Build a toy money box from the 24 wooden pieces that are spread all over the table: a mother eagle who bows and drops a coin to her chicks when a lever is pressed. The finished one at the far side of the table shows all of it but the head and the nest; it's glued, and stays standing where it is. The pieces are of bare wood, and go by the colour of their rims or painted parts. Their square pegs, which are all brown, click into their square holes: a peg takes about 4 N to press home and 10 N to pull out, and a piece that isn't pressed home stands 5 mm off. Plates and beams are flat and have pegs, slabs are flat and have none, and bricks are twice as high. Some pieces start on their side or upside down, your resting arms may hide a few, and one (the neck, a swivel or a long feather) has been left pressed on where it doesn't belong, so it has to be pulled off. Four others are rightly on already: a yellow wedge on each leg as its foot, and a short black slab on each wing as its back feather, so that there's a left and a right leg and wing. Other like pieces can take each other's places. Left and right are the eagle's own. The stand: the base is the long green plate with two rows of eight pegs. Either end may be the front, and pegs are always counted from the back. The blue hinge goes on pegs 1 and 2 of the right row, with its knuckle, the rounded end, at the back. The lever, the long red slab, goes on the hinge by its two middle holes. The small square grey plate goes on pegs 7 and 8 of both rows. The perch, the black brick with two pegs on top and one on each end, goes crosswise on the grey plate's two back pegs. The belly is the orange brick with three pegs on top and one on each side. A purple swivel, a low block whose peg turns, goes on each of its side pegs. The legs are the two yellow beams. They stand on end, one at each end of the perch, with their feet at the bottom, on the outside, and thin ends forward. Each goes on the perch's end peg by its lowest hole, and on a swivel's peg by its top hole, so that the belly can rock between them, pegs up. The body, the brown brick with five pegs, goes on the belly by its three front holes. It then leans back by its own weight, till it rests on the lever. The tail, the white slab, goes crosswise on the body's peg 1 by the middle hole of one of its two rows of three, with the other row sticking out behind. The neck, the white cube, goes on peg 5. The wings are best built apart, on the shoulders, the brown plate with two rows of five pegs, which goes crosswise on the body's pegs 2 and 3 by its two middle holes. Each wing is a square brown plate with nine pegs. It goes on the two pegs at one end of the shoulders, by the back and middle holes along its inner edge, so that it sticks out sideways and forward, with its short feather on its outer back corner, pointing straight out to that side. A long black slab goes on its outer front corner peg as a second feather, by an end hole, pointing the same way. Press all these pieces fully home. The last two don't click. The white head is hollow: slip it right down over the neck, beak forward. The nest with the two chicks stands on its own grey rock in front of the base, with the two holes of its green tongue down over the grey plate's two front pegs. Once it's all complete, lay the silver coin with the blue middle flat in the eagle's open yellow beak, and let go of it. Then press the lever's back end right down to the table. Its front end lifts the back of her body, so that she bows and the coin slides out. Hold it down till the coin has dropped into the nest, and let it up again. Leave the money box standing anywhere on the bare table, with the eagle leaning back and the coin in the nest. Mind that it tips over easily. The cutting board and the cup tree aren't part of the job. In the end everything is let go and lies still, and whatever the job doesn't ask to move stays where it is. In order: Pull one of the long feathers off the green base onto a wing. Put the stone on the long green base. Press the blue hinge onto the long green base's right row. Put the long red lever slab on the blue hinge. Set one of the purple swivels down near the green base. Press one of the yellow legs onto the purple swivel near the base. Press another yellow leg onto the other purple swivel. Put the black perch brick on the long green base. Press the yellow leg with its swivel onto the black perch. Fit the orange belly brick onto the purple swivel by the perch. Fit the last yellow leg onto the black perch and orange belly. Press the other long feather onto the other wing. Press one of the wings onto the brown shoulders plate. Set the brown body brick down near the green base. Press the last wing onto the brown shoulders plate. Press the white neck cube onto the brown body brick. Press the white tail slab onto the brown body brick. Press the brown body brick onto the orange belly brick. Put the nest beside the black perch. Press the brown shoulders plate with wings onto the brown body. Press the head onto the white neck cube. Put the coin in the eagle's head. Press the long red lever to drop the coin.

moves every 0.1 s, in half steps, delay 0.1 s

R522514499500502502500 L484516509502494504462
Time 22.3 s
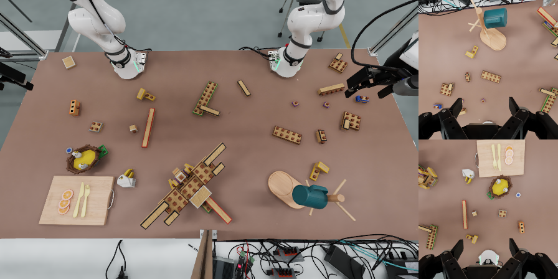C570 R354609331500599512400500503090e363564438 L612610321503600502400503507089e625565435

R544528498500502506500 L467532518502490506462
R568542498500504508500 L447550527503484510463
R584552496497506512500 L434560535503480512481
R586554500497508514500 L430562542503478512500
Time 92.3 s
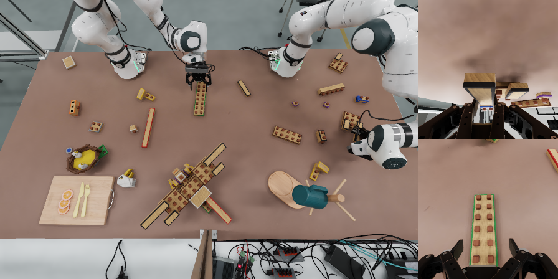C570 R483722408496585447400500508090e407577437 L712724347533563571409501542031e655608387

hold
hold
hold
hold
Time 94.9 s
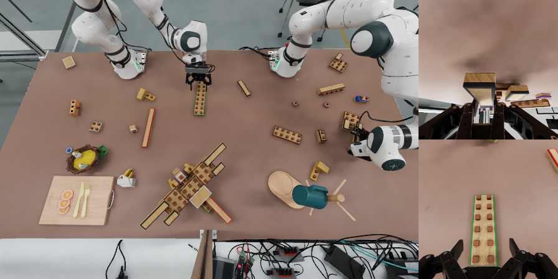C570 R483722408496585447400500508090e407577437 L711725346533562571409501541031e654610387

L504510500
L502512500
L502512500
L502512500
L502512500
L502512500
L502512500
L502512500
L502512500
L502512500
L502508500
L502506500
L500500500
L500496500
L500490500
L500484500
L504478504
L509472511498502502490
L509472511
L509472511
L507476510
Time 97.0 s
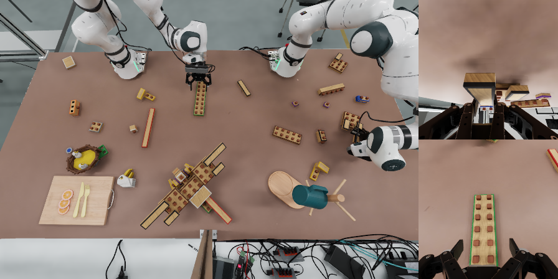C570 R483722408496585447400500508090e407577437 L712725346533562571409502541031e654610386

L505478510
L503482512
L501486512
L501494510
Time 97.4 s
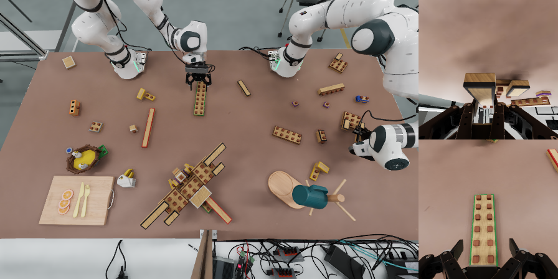C570 R483722408496585447400500508090e407577437 L712722347533562571409502541031e654608387

L500500504
L500506500
L500508496
L500506496
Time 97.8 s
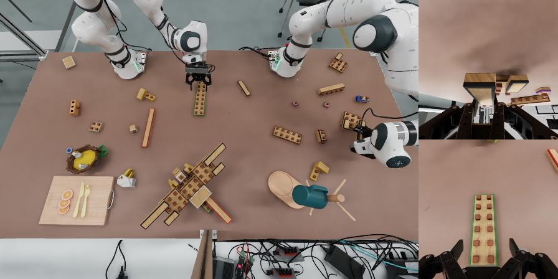C570 R483722408496585447400500508090e407577437 L712721348533562571409501542031e654606389

L502504494
L502502494
L502502496
L502502496
L502502496
L502502496
L500502496
L500502496
L500502496
L502502496
L502502498
L502502498
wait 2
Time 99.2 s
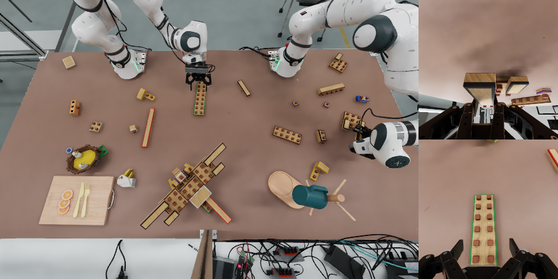C570 R483722408496585447400500508090e407577437 L712721348533563571409501542031e654606389

hold
hold
hold
hold
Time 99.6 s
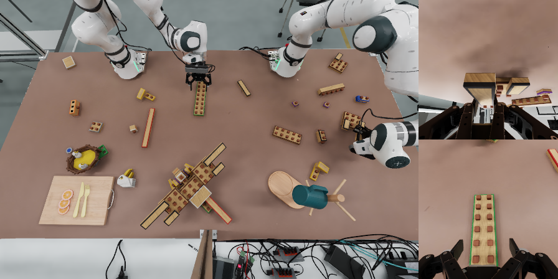C570 R483722408496585447400500508090e407577437 L713722347533563570409501542031e655607388

hold
L498502500
L498508500
L498512500
L500514500
L500514500
L500512498
L500512498
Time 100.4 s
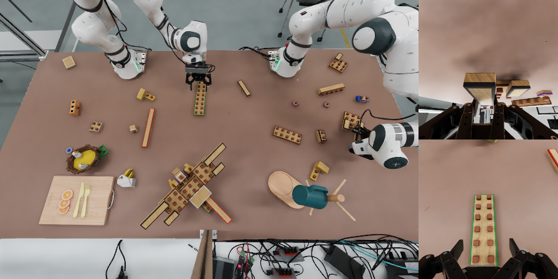C570 R483722408496585447400500508090e407577437 L712723348533562571409500542031e655608388

L500510498
L500508498
L500504498
L502504498
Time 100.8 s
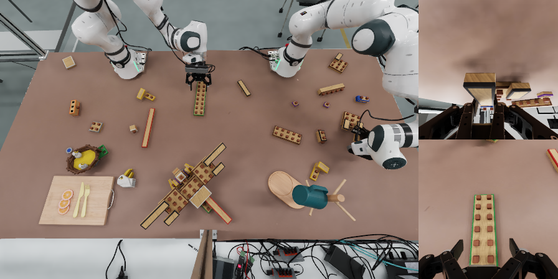C570 R483722408496585447400500508090e407577437 L712724348533562571409500542031e655609387

hold
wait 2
L500504500
L500506500
L500506500
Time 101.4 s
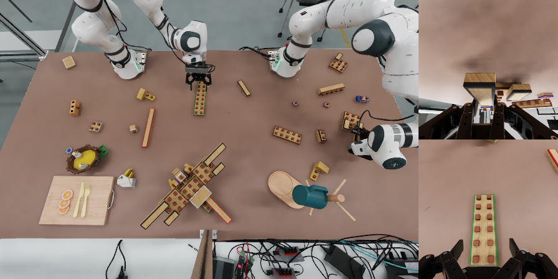C570 R483722408496585447400500508090e407577437 L713725347533562571409501542031e655609387

L500508500
L500512500
L500514500
L498518500
L498518500
L498518500
L498518500
L498518500
L498518500
L498518500
L498518500
L498516500
L498512500
L500508500
L500502500
L500496500
L500490500
L500484500
L498478496
L494472494
L494474496
L492476498
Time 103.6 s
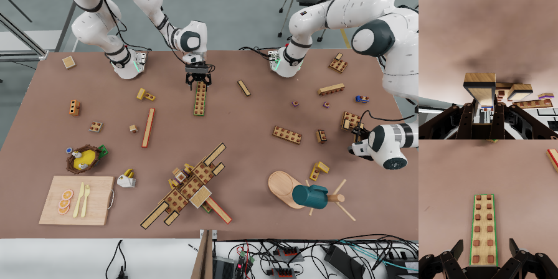C570 R483722408496585447400500508090e407577437 L713724346534563570409502542031e655609387

L492478502
L492478504
L494478506
L494478506
L494480506
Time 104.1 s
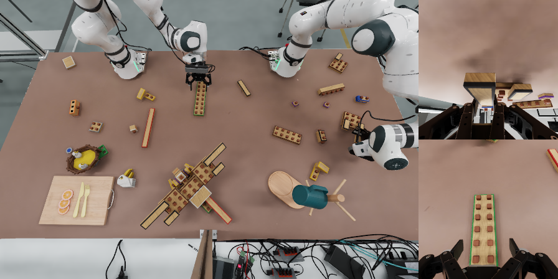C570 R483722408496585447400500508090e407577437 L713724346534563570409502542031e655609387

L494482504
L494488504
L496494504
L496498504
